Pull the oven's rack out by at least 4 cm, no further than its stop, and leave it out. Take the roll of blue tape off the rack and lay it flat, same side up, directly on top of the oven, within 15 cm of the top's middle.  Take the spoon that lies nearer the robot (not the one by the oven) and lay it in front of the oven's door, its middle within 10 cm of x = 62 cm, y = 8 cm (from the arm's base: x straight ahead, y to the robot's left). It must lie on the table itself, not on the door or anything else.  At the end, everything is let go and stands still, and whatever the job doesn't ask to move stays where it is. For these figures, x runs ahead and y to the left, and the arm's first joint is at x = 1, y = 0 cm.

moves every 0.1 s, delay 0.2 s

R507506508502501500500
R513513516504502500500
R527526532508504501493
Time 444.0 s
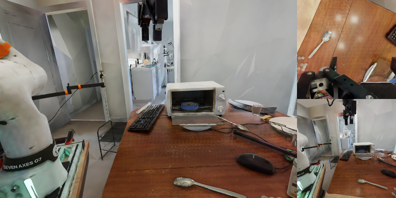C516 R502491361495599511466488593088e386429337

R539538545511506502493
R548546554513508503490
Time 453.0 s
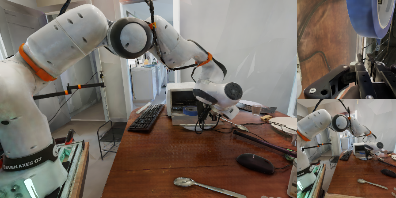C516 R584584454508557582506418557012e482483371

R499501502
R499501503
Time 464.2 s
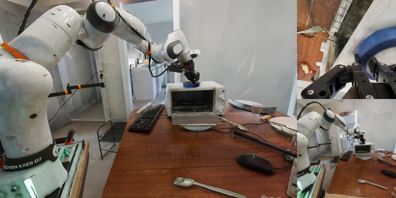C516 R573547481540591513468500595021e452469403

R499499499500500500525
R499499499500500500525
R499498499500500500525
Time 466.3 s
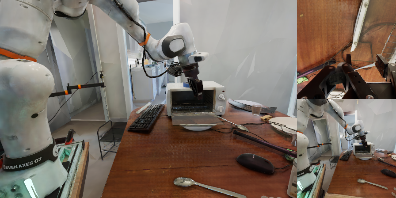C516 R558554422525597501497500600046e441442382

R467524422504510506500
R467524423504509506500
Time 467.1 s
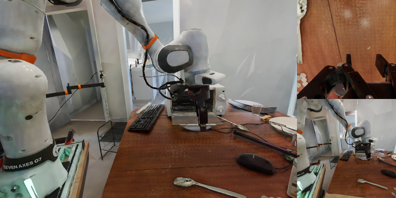C516 R546571373509600497522501598046e444437369

R474524432504509505500
R477522442503508504500
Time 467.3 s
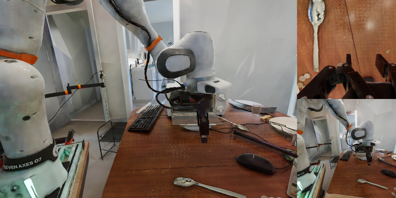C516 R542574361505600497527501596046e445437366

R480521451503507503500
R484517467502504502500
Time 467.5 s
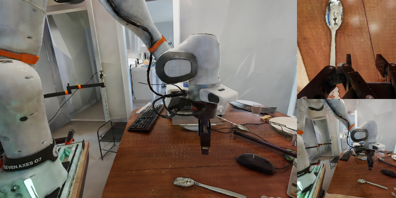C516 R540577351502600498532501595046e447438364

R487514479502502502500
R490510491
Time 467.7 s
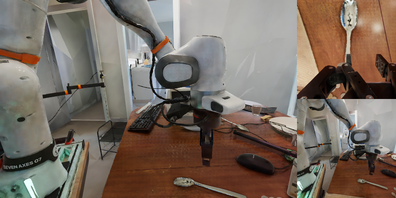C516 R538579343501600498536501593046e449438362

R491507498
R493505502
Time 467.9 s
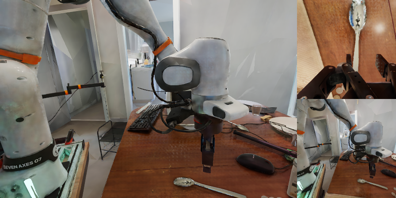C516 R537580341500600498537502593046e449439362

R493504502
R493504502
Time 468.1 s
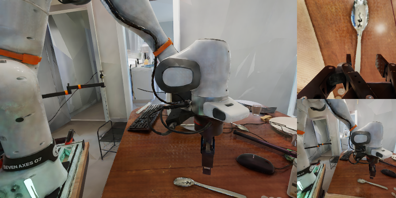C516 R537581341500600498537502593046e450439362

R493504502
R493504502
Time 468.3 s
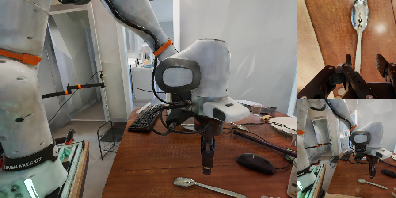C516 R537581341500600498537502593046e450439362

R494503501
R497502501
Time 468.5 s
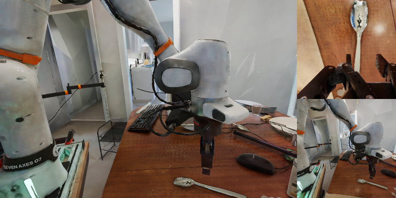C516 R536581341499600500536501593046e450439362

hold
hold
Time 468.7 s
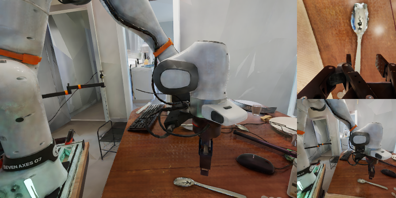C516 R535582341499600500536500593046e450439362

hold
hold
